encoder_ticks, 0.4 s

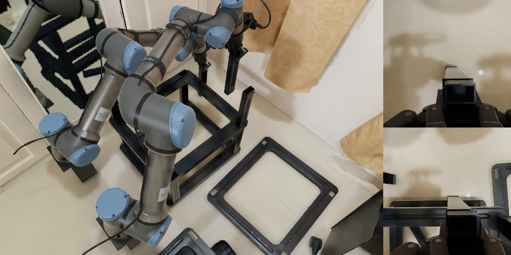R joints -66 -119 -58 -82 85 22, 742 -62 577, 21 0 -98, 0 -100 0, 27. L joints -80 -142 -70 -46 88 9, 829 220 233, 21 0 -98, 0 -100 0, 27. Camera -25 -670 1494, 36 41 -84, 76 -65 0
1296,697,1388,1113,3018,2303,27,1136,432,1247,1527,3053,2148,27

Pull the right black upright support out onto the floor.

1272,594,1477,1129,3023,2279,0,1136,432,1247,1527,3053,2148,0
